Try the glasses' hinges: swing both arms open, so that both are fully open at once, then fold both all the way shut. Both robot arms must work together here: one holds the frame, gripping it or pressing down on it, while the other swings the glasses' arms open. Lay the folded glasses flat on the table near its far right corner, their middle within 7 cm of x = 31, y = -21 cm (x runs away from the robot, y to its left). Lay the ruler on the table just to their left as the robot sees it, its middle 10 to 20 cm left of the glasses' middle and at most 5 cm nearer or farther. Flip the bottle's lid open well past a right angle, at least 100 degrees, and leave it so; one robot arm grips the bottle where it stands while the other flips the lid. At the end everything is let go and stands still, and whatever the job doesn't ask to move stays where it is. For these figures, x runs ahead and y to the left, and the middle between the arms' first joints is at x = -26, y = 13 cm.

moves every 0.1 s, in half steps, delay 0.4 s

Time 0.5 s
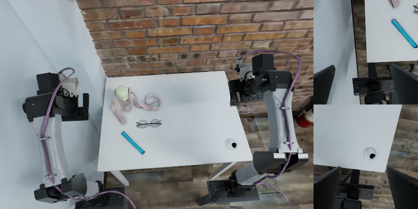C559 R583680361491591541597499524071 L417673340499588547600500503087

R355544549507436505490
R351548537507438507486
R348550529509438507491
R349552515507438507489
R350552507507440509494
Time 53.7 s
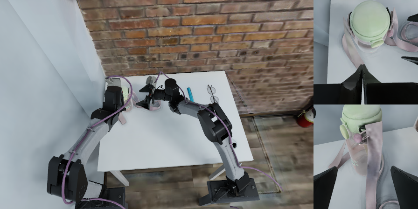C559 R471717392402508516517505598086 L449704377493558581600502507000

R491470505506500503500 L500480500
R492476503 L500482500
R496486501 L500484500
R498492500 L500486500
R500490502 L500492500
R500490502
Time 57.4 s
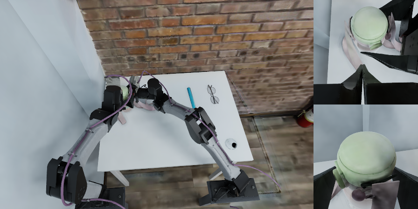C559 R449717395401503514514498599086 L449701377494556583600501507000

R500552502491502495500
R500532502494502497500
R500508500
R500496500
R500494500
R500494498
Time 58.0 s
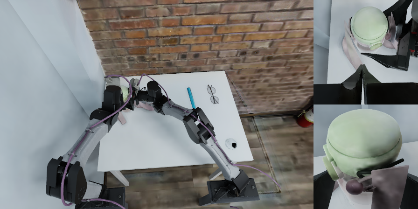C559 R449724395401506515515501599086 L449701377494556583600501507000

R500494500
R500496500
R500496500
R500496500
R500496500
R500496500
R500496500
R500496500 L502506500
R500496500 L504514499
R500496500500500500494 L508522503
R500496500500500500494 L512530502500500500500
R500496500500500500490 L516524514
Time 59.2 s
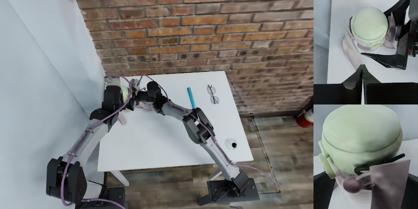C559 R449725395401506515516502599086 L449701377494556583600501507000

R500496498500500500493 L515522520498500500500
R500496498500500500490 L510522529
R500496500500500500492 L510516533496500502500
R500496498500500500492 L507516527496500502500
R500496500 L504516520496500502500
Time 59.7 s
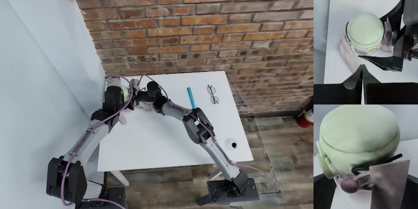C559 R449725395401506516516502599079 L450702379495553585600499507000

L504512514
R500496500 L504506514
R500496498 L504504514
L502504512
L502502512
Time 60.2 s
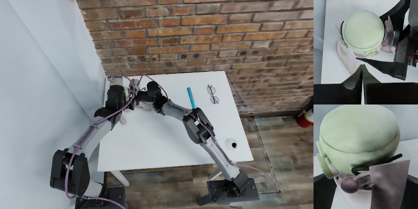C559 R449725395401506516516502599079 L451706381495555583600500507000

L503502512
L503500512
L501496508
L501496504
L500496502
hold
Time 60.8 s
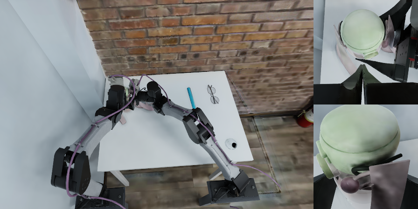C559 R449725395401506516516502599079 L452708382494556583600500507000

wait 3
L499500504
L497500508
L494500515
L491502521
L493502521
L488500520
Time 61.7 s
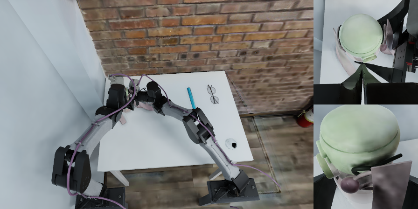C559 R448725395401506516516502599079 L452707384495556583600500507000

L488492516
R499498496 L488484514
R497498492502494500490 L484474516
R497498490502494502490 L480466521
R497498490502494502490 L479462527
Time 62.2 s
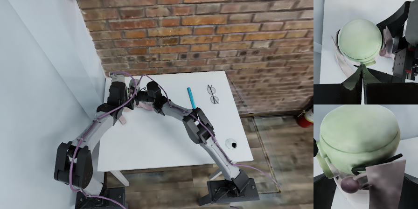C559 R449725396402506518518503598079 L452707386495556583600501506000

R495500489502494500490 L475464529
R495500489502494500490 L474474532
R495498491 L474482532
R495500493 L472492536494500501500
R497500494 L473500538492502501500
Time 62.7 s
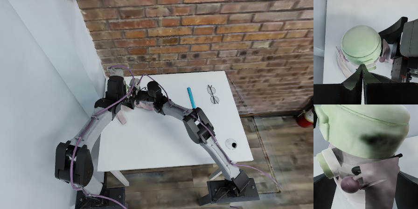C559 R449725397402506519519503598078 L451700390495555584600500506000

L473512540492502501500
R499498506 L477514541492504501500
R504498516500506500490 L477514541494504499500
R509498521500508500490 L477512541
R509498521500508500490 L477518539
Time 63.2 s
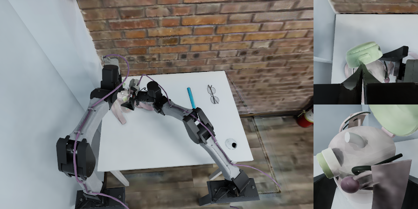C559 R448725394401506514514502599078 L447693399493553584600500508000

R508498519500508500490 L478526537
R506498513 L482528531
R503498512 L483524526
R503498510 L488508503
R503498506 L486502486
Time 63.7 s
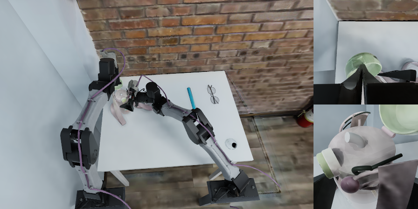C559 R447725393401506512513502599078 L442694409493554584600500508000

L493490465
L501476445
L512468422
L523458408
L533466397
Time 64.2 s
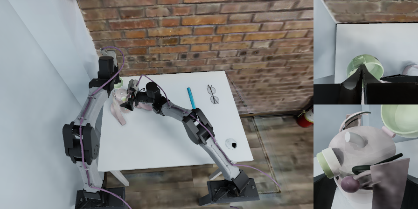C559 R448725394401507516516503599078 L442696412495555583600500506000

L539484392
L529500408
L518508423496494501500
L506508453496494501500
L501508474496494501500
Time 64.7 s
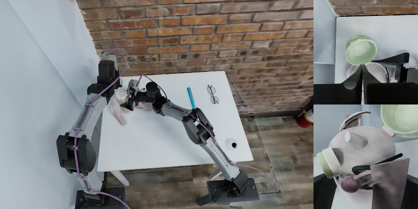C559 R448725394401507516516502599078 L446690399496555584600500505000

L496508480496494501500
L497508480
L498506482
L500506482
L498506482
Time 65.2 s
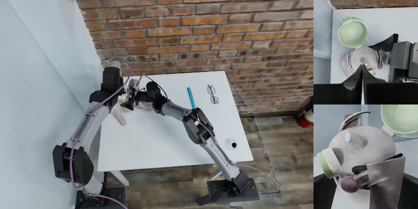C559 R448725395401507516516502599078 L450689391495555584600501505000

L500506482
L500504484
L498504486
L497500492
L497500494
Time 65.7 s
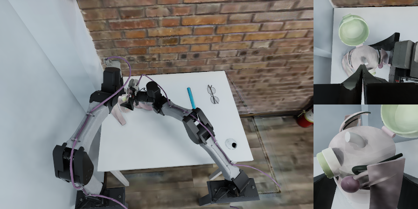C559 R448725395401506516516502599078 L450690391494555583600501506000

hold
hold
hold
hold
hold
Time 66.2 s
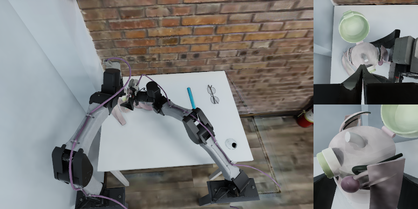C559 R448725395401506516516502599078 L450690389494556583600501507000

R500502498500500500508 L503500494500502500514
L506498485500502500509
R500502498500500500514 L514494470500500500523
R500502498500500500508 L521490459502500500515
R500504500500500500506 L524488453502500498527
R502506500 L522490451502498498518
R510500501 L520492451502498500517
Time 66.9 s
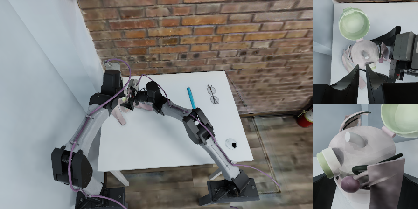C559 R448725395401506516516502599080 L450691387494556582600501507013

R521494503 L520494451500496500508
R534494502 L515496458500496500505
R547498502 L512494466
R560504498 L506498481
R565512492493500495500 L503500492
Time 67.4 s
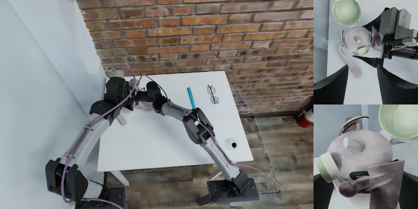C559 R448724395401505515516501599086 L456688376496556583600501505047

R571504485493500495500
R572490481496500497500 L500506502
R572468479 L500504502
R572454479 L500504502
R570448481 L500504502
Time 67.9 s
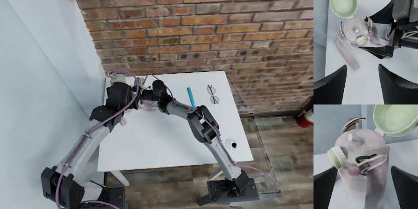C559 R456720394401504515515501599086 L458687370495555583600500506049

R570452483496500497500 L502504502
R555478487493500495500 L502504502
R541502493491500493500 L500504502
R525528493489500491500 L500504502
R517542492489500491500 L500504502
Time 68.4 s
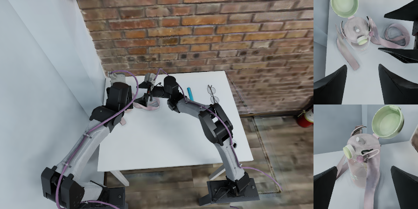C559 R469706392401502516516499599086 L457687370494555583600500507049

R513542492491500493500 L500504502
R513538494491500493500 L500504502
R513536494491500493500 L500504502
R514536496491500493500 L500504502
R510528499493502495500
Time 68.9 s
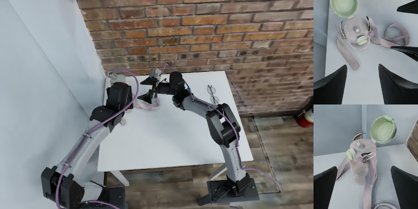C559 R474700391401502515515499599086 L458687370494555583600500507049

R506516499
R502510500
hold
hold
hold
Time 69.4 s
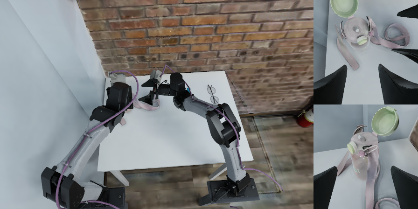C559 R475704391401505515515502599086 L458687370494555583600500507049

hold
hold
hold
hold
hold
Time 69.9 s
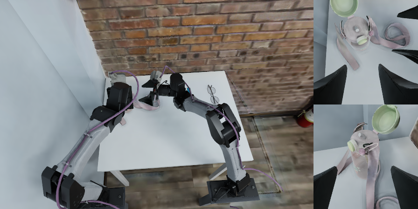C559 R475705390401505515515502599086 L458687370494556583600501507049

hold
hold
hold
hold
hold
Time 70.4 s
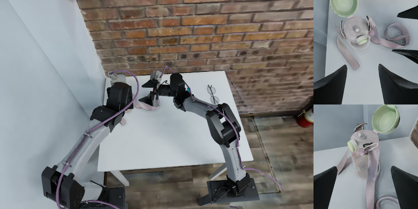C559 R475705390401505515515502599086 L458687370494556583600501507049

hold
hold
hold
hold
hold
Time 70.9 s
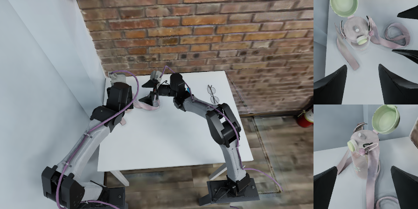C559 R475705390401505515515502599086 L458687370494556583600501507049

done
